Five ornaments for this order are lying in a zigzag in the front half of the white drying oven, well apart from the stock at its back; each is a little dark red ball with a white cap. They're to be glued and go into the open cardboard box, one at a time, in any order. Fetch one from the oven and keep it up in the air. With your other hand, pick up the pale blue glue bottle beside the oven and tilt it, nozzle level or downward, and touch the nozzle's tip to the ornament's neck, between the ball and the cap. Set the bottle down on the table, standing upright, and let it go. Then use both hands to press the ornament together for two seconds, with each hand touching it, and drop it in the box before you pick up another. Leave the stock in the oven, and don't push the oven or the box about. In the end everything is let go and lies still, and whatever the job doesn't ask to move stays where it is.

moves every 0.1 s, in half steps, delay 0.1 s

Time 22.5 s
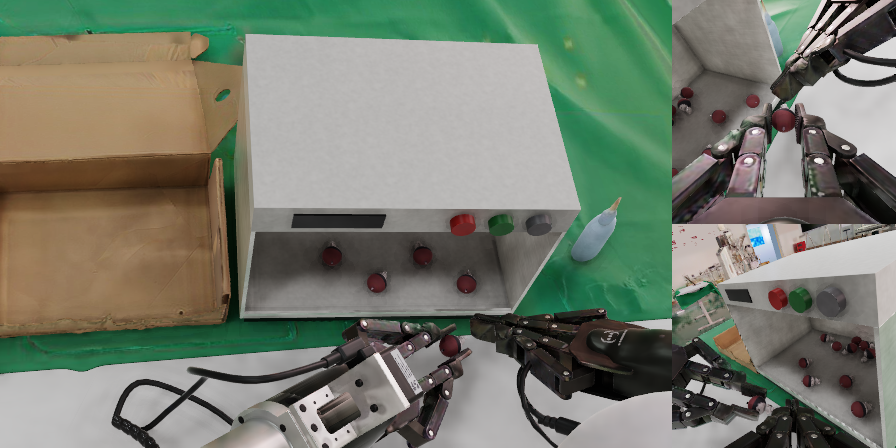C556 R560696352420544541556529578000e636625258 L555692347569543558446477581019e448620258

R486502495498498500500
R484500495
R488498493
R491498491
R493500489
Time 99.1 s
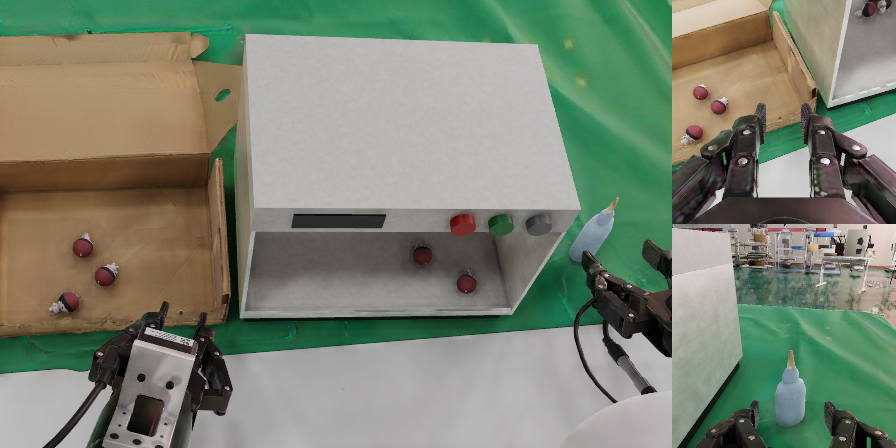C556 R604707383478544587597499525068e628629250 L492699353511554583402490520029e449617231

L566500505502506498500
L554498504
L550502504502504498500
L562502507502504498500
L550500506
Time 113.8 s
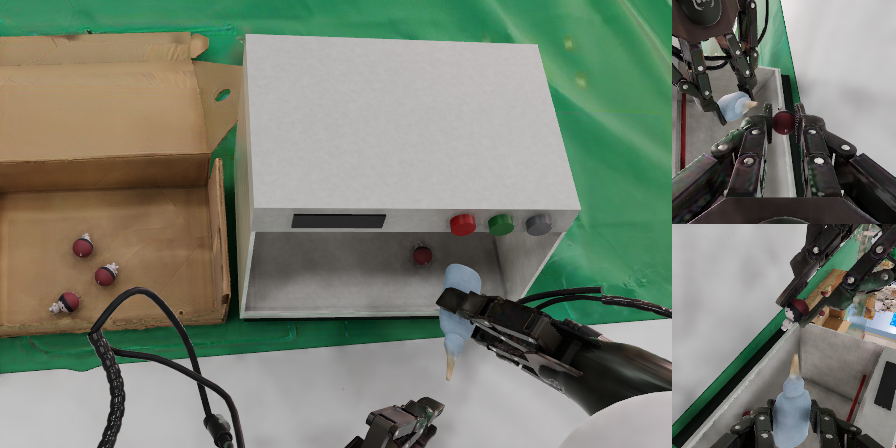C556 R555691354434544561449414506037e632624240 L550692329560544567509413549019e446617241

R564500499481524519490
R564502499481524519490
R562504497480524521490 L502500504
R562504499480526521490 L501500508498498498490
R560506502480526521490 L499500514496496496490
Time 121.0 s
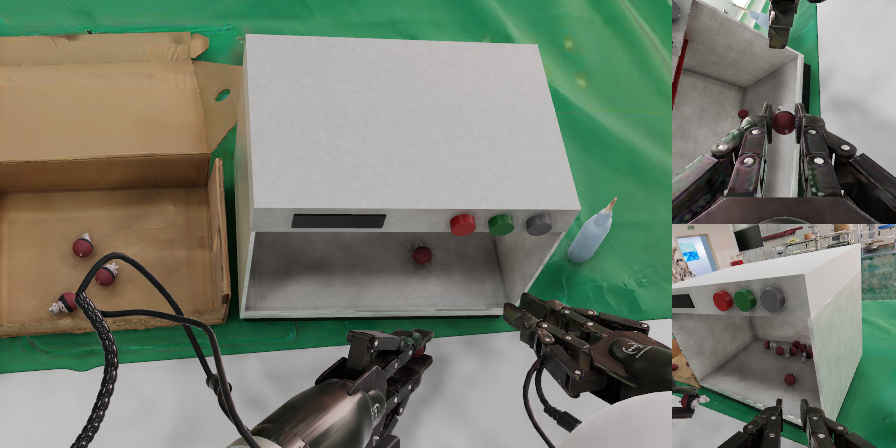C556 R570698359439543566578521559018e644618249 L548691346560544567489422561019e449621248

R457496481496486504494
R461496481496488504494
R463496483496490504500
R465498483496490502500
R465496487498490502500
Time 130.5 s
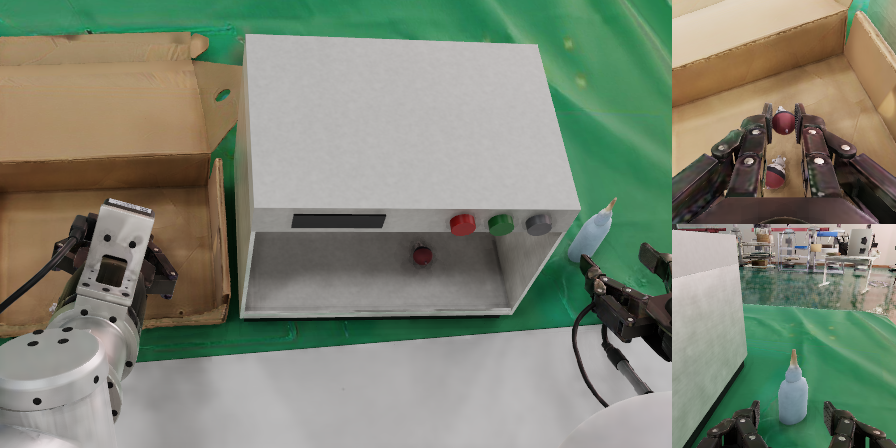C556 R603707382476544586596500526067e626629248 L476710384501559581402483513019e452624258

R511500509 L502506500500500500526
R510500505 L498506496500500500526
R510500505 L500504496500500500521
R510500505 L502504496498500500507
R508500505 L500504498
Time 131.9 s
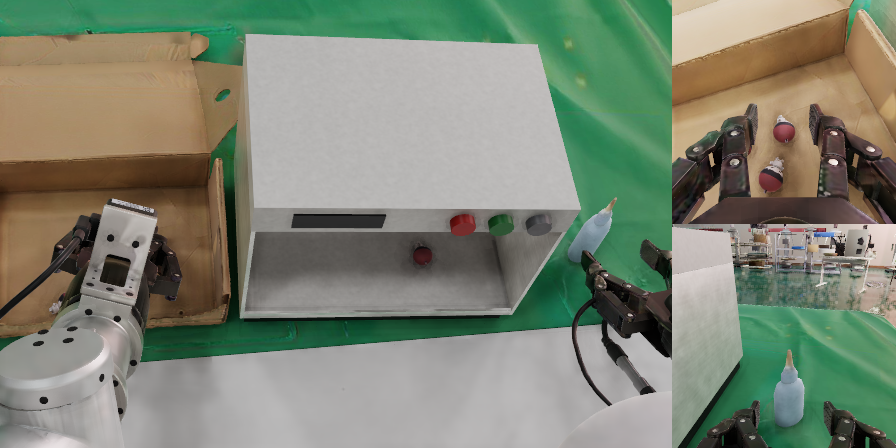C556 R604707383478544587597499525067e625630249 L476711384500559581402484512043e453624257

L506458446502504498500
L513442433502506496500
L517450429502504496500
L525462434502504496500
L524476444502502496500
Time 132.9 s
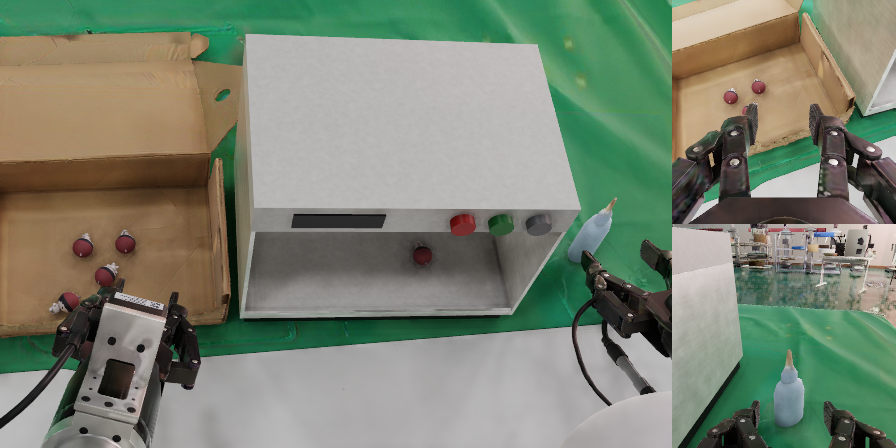C556 R604707383478544587597499525067e625630249 L484696357506556583402487516043e447616234

L548502471
L551502486500500496500
L565500495502502496500
L556500496502502494500
L550502504502502496500
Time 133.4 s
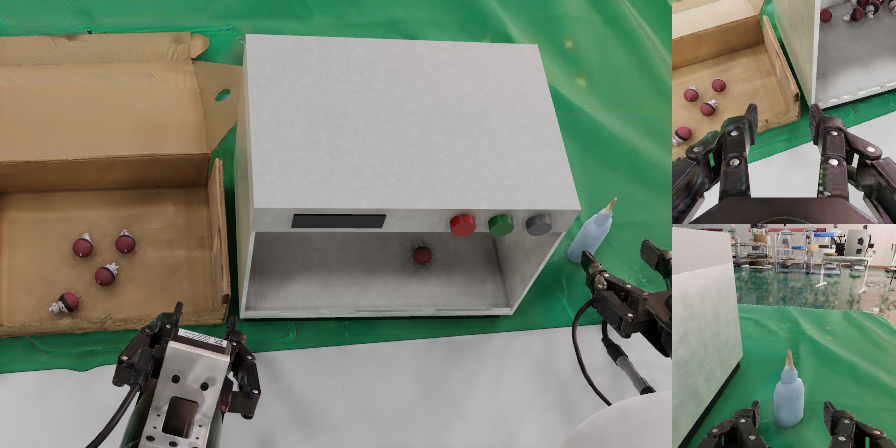C556 R604707383478544587597499525067e625630249 L498697352510554584402490518043e453620230

L562504507502502496500
L548500506
L546500507502502498500
L557502512502502498500
L571502515502504496500
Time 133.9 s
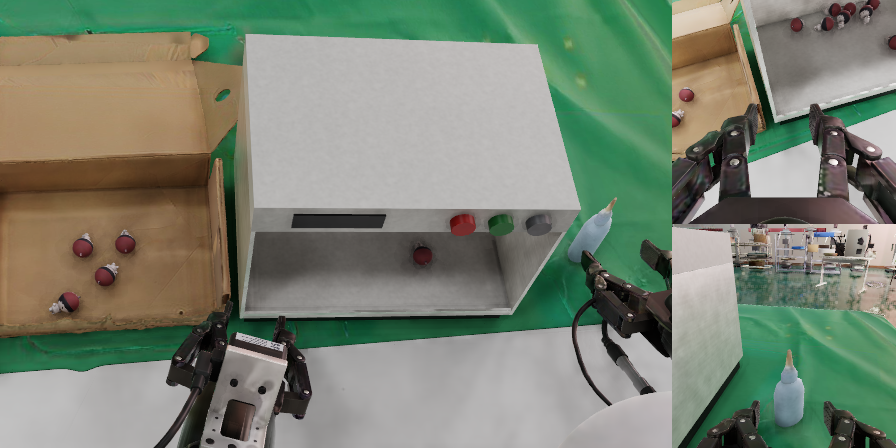C556 R604707383478544587597499525067e625630249 L510697353513552584402492520043e461625231

L565502519502504496500
L561502519
L561500519502502496500e547522510
L559500518
L553504518502502496500
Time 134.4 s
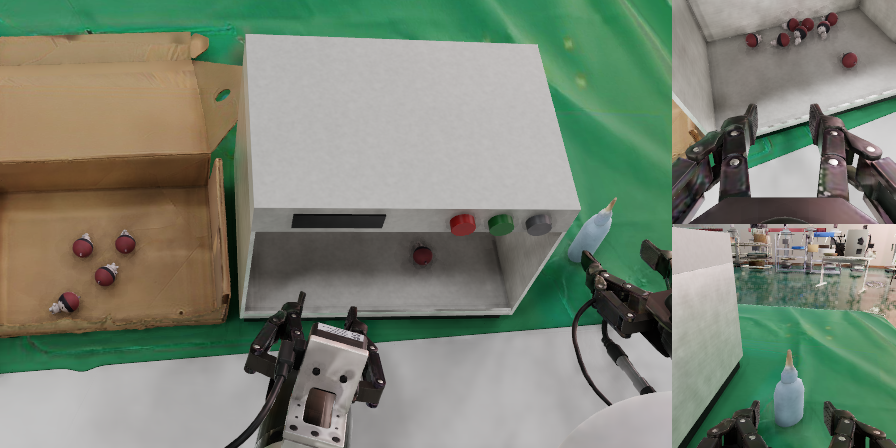C556 R604707383478544587597499525067e625630249 L525698357516551585403494522043e470631234

L551502518
L549504516500502496500
L547502517
L543502517502502498500
L543502517502504498500
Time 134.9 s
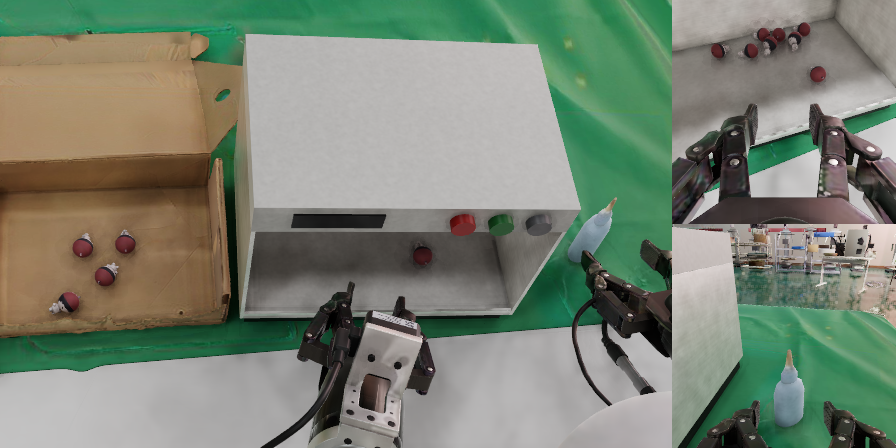C556 R604707383478544587597499525067e625630249 L538699362519549585403497524043e480635238

L539506517
L535504519502502496500
L533504518
L525510518
L520508522500502498500
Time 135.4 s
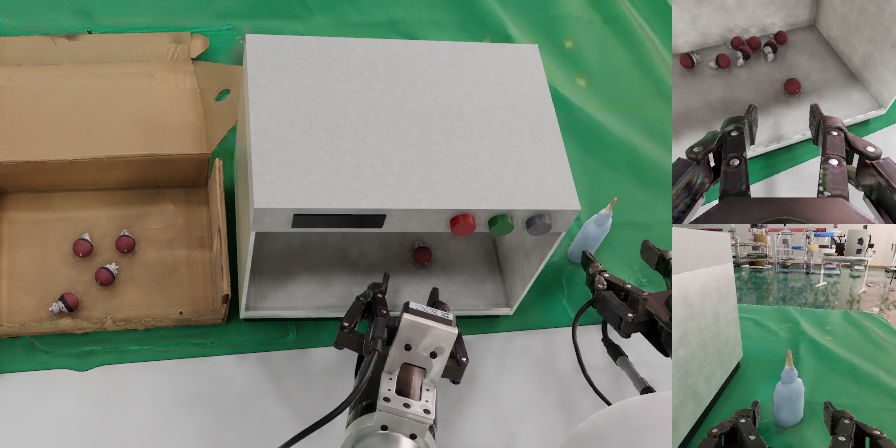C556 R604707383478544587597499525067e625630249 L547701366522548585403498526043e486637242

L511504515
L505504514
L507506515
L507504515e496502522
L505502512e492500522
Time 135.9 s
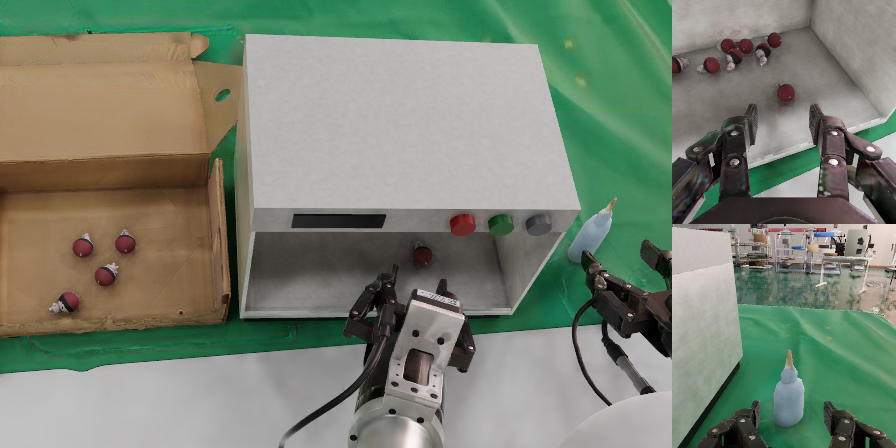C556 R604707383478544587597499525067e625630249 L549703370523548585404499526043e488637246

L503504512502502498500
L501506510
L501508510
L503504512
L505500508
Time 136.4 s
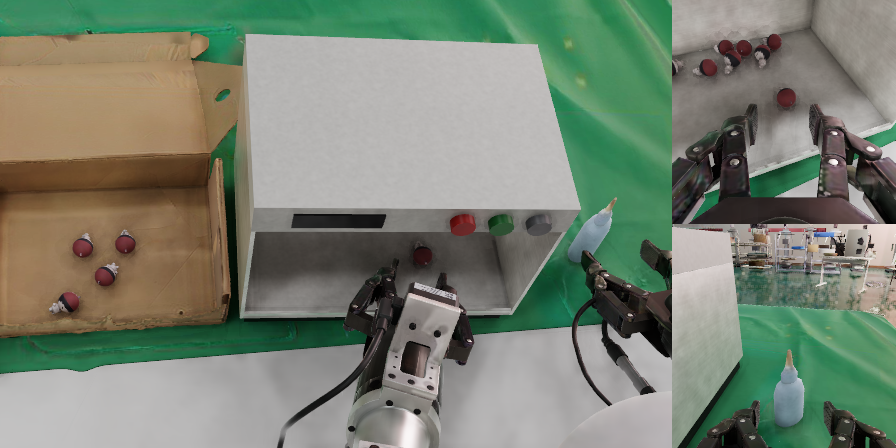C556 R604707383478544587597499525067e625630249 L550705372524547585404500527043e488637250

L504498504e493500512
L502498502e493500510
hold
hold
hold
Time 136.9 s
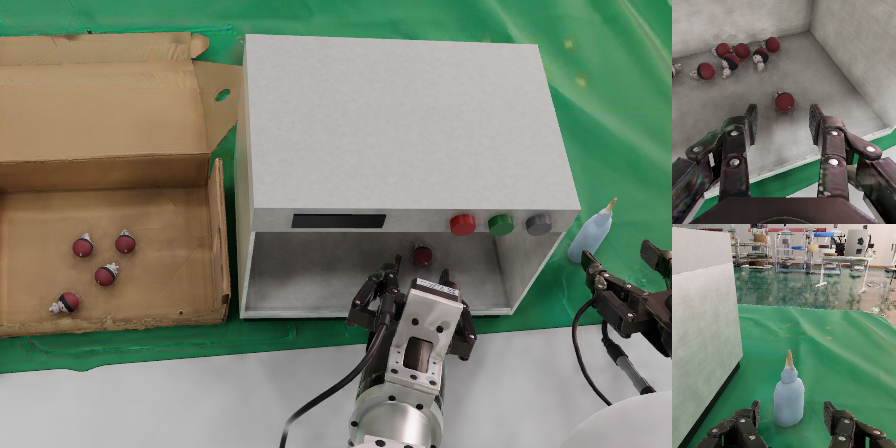C556 R604707383478544587597499525067e625630249 L550704373524547585404500527043e488637252

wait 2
L504504506
L505508514
L508510525
L510514533
R497504508 L510516533
R495506514 L508514531e511498541
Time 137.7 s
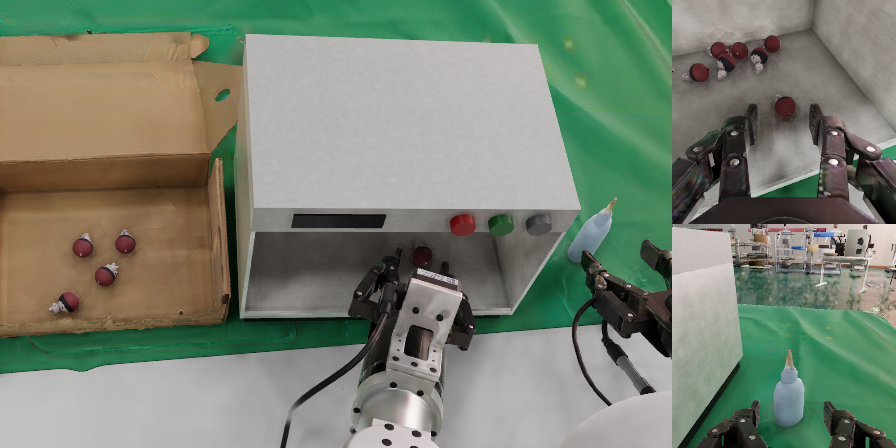C556 R604707383478544587597499525067e625630249 L551707377524547585404500527043e490638255

R490508521 L506510525e503496536
R488512523 L507506519
R488512523 L505502508500502500466
R490510521 L504500504500500500466
R491508519 L502498502500500500475
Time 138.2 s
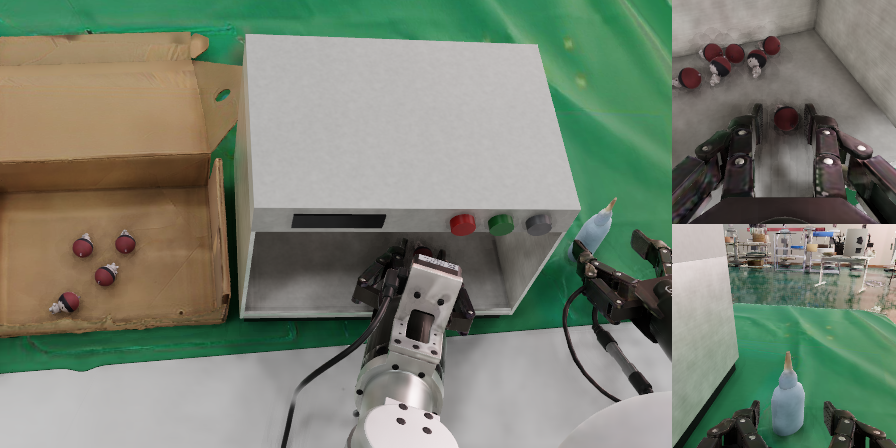C556 R603710388478544587597499525067e623631254 L553710382524547585404500527034e492637262

R491508519 L502498500500500500491
R493508518 L502498500500500500491e491498511
R495506516 L502498502500500500491e489498515
R495506512 L498484494
R493504510 L495476486
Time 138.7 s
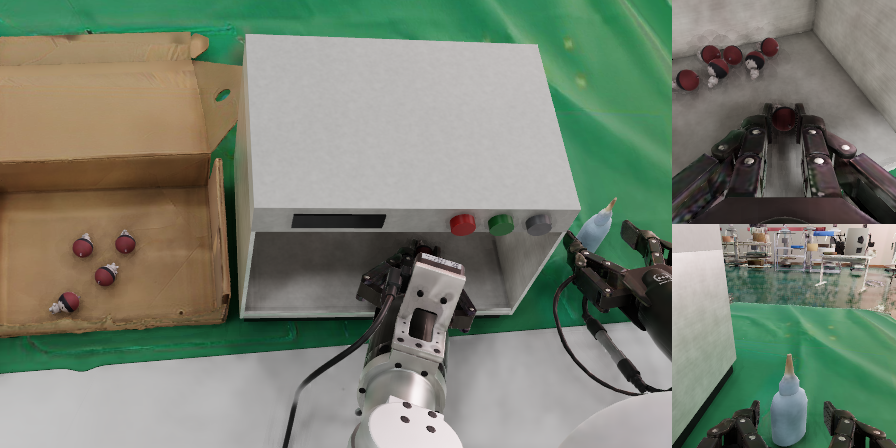C556 R602712392478544587597499525067e620632259 L553710382524547585404500527019e491637264

R495502508 L495478486
R496500504500500500460 L499484488
R498500502500500500460 L497486488
R498500500500500500460 L499488488
R496500500500500500472 L499492488
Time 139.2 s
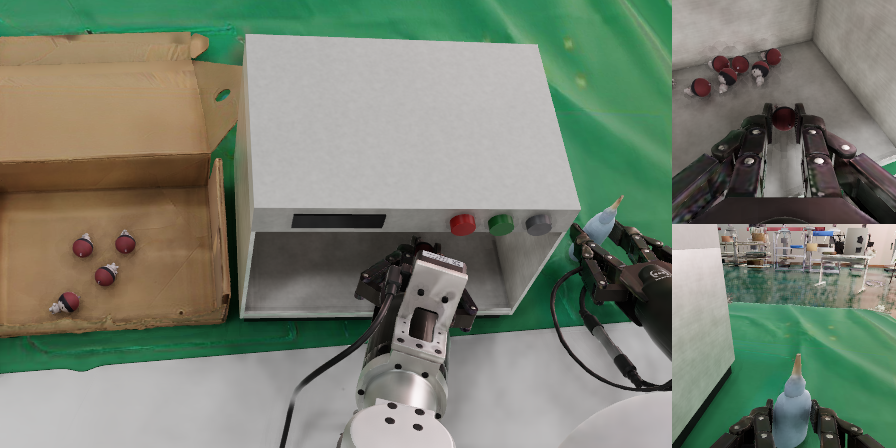C556 R602712394478544587597499525038e619633261 L552704380524547585404500527018e487637260

R496500500500500500473 L501492488
R498500500500500500473 L501494488e481496507
L501492490e481496509
L500494494
L502498496
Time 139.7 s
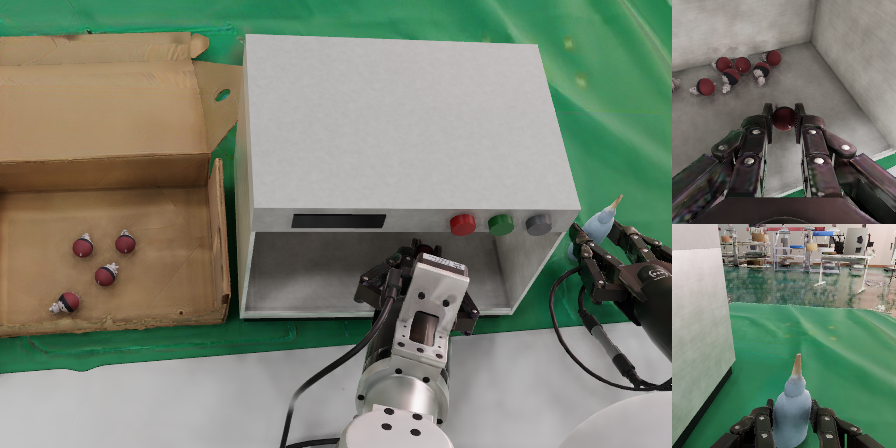C556 R601712394478544587597499525038e619633261 L551702378524547585404500527018e485637260

L500502496
L500502496
L500504496
L500504496
hold
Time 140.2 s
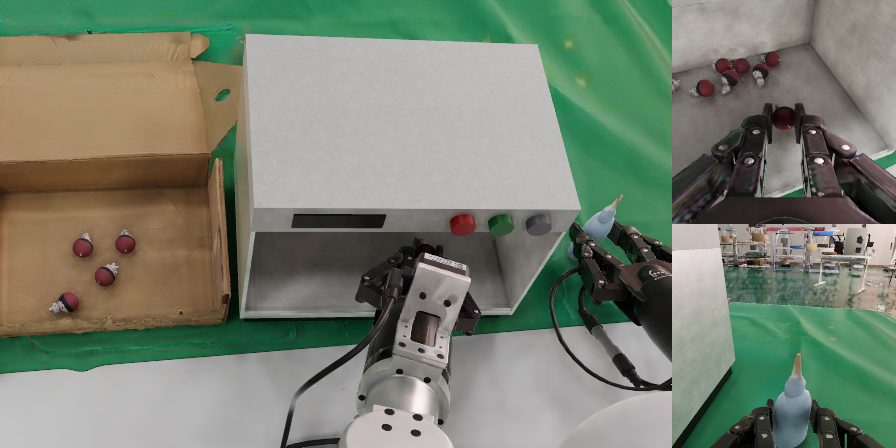C556 R601712394478544587597499524038e619633261 L552702377524547585404500527018e484637260

hold
hold
hold
R500488498500496494490 L499494490
R500476496503492486490 L495490482500500498490
R499462490506488478490 L494486467500500496490
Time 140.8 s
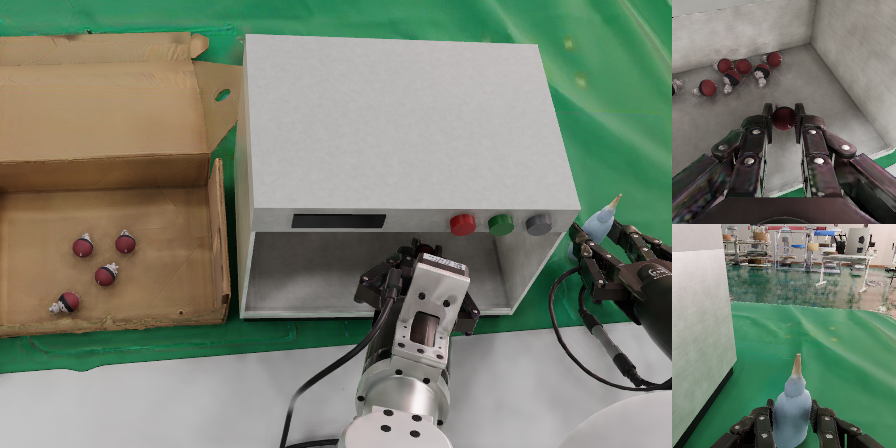C556 R601712394478545587597498525037e620633260 L551701377524547585404500527018e484636260

R497460484508488475490 L491482461498500496490
R492462467508486471490 L491480457498500496490
R487468453508484467490 L493478461500500496490
R486474445509484463490 L493482459500500494490
R484478443509486465490 L491484461498498494490
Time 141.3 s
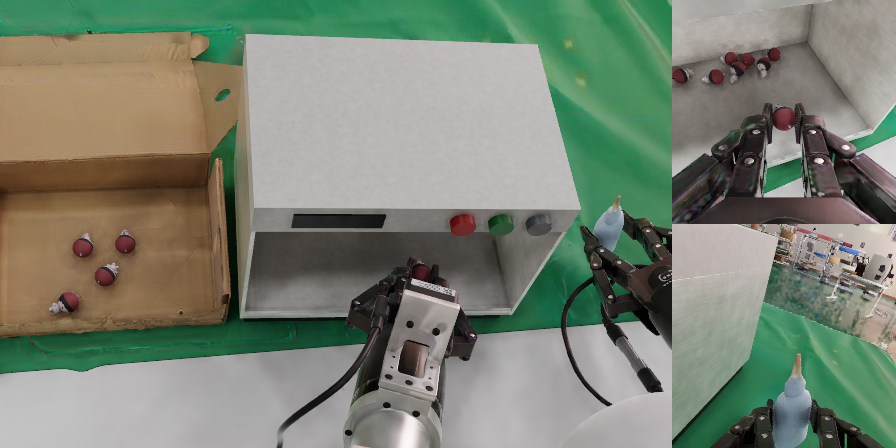C556 R600702387480544587588468536037e626629249 L549696367525546585404504527018e477635252

R484480439506488466490 L489488461498498494490
R485482437506488466490 L491488463499500492490
R481484436507486464490 L489492463497500492490
R482484439507488464490 L489492465499498490490
R484484445506488466490 L491492465499498490490
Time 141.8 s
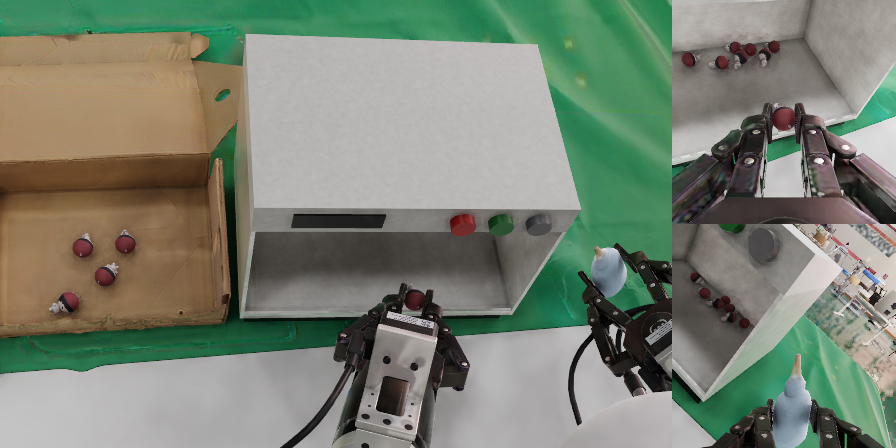C556 R595697373483544588569441543037e624626235 L546694359527546584404510526018e472634245

R480486446506486466490 L489500463497500490490
R477490452506484466490 L490496469497500490490
R473490458504484468490 L488500469497498490490
R473490464504482468490e470484468 L490498469497498490490e488488467
R464490469506478468490 L490504467497500490490
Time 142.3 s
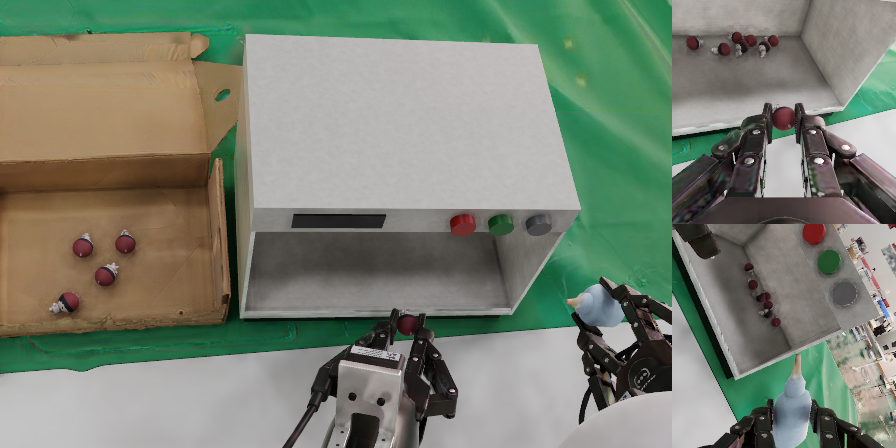C556 R589694360485544589535419546037e611623221 L543692350531545584405522523018e466630238

R462494475506480472490 L490500473497498490490
R459494481506478470490e473494486 L488504473497498492490
R451496486508476471490e477498492 L492500475497500490490
R452496492508478473490 L490504473497500492490
R450498498508478473490 L490502477499500492490
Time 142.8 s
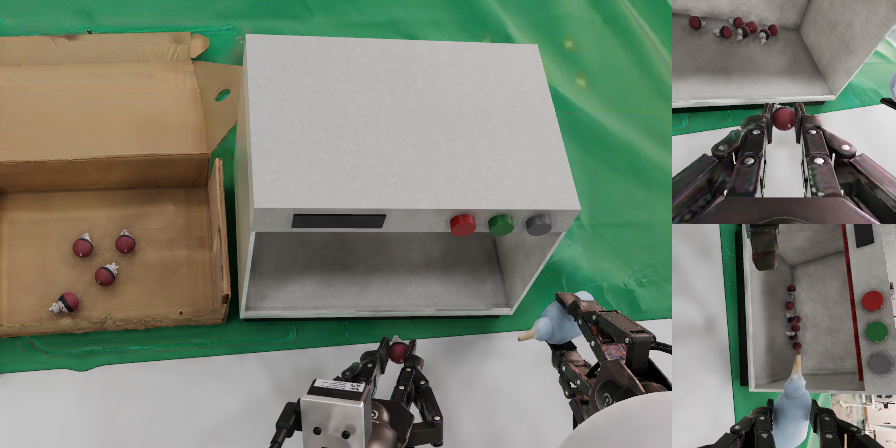C556 R580692355480544587504411546037e606620217 L541692344534544583407531522018e463627232

R446498504508478475490 L494504477497500492490
R449498506508480477490e466508505 L491506479496500494490
R449500506506482478490e440506504 L493502479498500494490
R457500507505486480490 L493502481498500496490
R463498507505488482490e483506509 L493504481496500496490
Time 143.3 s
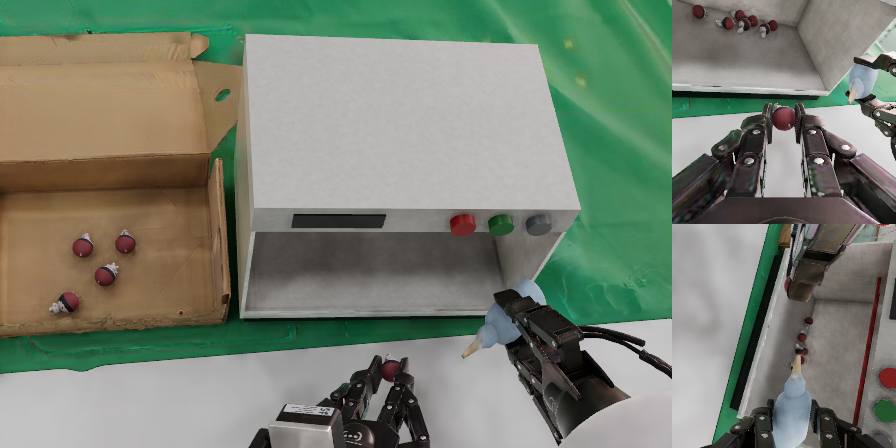C556 R565692355473544586471411537037e598622218 L538692339537543583410538520018e459624229

R464500503505486480490 L495502484498500494490
R460498503505486484490 L495500484498500494490
R464500503505490486490 L495506484
R466500501505490486490 L495504486498500498490
R480500501503494492490 L499500492
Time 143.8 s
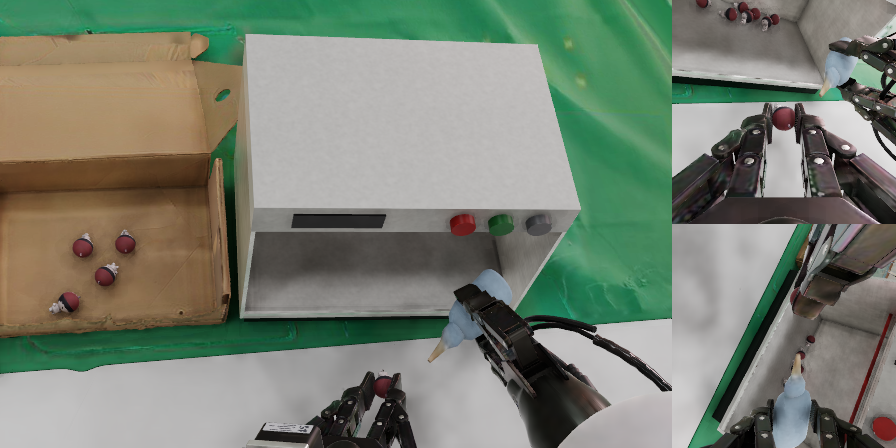C556 R557692355471544585454416528037e594622219 L537693336538542582412543519018e457622228

R484500499502496494490 L499502492500500498490
R480500497503494492490e504502502 L499500492
R482502497502494494490 L497506492
R486500497502496496490 L498504494
R488502495502498496490 L500504496
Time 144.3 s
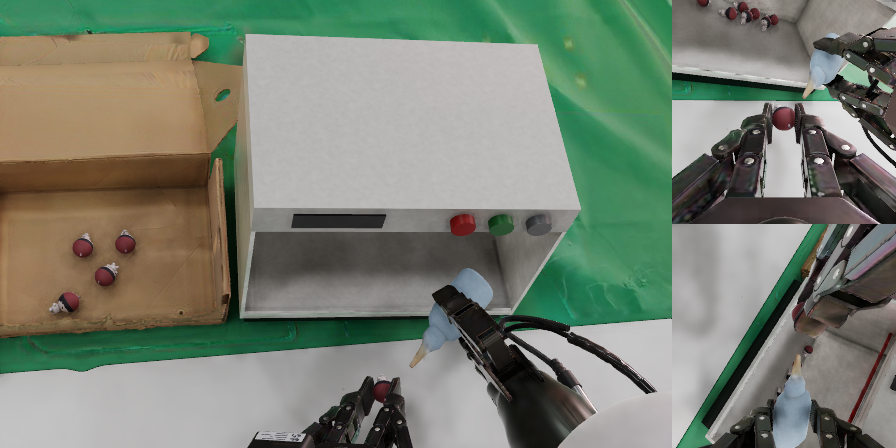C556 R553692355470544585447419524037e594623219 L537692335539541582413545519018e456621228

R486502493502498496490 L500504498
R490504493
R492504493500496496490
R490504493500496494490
R490504493
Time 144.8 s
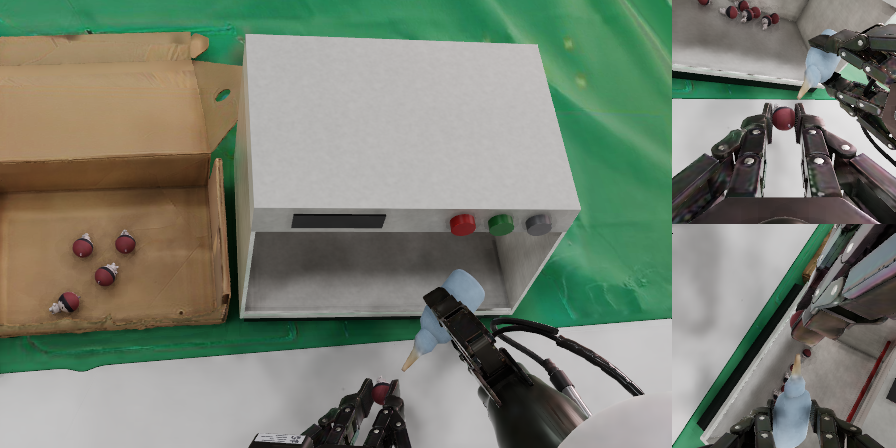C556 R551692354470544585444420522037e594623219 L537693334539542582412545519018e456621228

R494504496
R498502498
hold
R498504498
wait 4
R494498498
R488498497
R490498497
